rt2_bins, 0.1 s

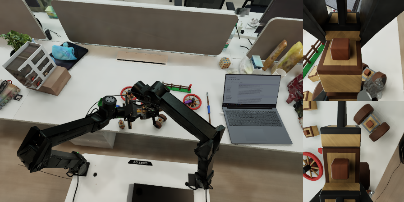R 276 -24 200, 33 -1 -94, -92 -23 -32, 31. L 279 21 160, 32 -90 -29, -92 -23 -32, 31. Camera -101 -41 888, 52 3 -85, 9 -100 2

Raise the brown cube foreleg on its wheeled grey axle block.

0 128 128 127 128 128 128 255 128 127 130 128 128 128 255
